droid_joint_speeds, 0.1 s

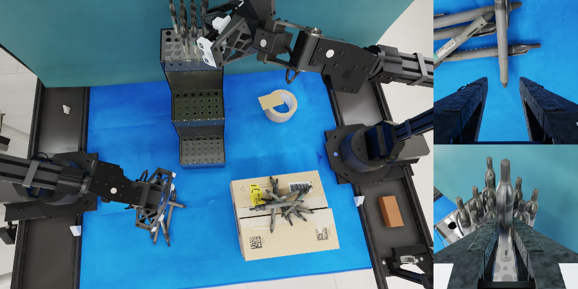R joints -9 -4 -9 -54 50 55, 204 -3 430, 71 62 -34, 66 -75 1, 8. L joints -17 0 32 0 56 -173, -89 163 89, 0 -2 -100, 92 -40 1, 26. Camera -146 18 779, 29 -3 -96, -11 -99 0

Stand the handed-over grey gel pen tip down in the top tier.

[0.00, 0.00, 0.00, 0.00, 0.01, 0.01, 1.00, 0.01, 0.03, -0.03, 0.00, -0.02, 0.01, 0.51]
